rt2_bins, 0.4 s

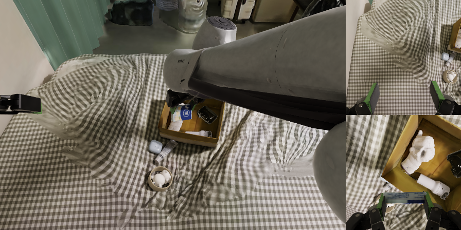R 515 -44 178, 0 24 -97, 28 -93 -23, 66. L 351 324 426, 50 0 -87, 1 -100 0, 88. Camera 53 3 834, 55 -2 -83, -4 -100 0

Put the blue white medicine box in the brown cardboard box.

0 127 128 80 128 129 128 182 128 128 128 128 128 128 0
